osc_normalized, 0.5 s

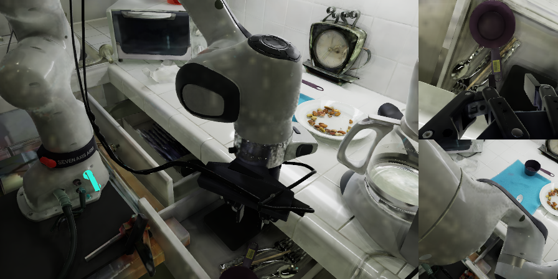R 180 -435 209, 0 0 -100, -37 93 0, 40. Camera -131 -672 691, 52 60 -60, 76 -65 1

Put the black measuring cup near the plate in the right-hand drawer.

[0.389, 0.169, 0.465, -0.001, -0.012, -0.614, -0.04]
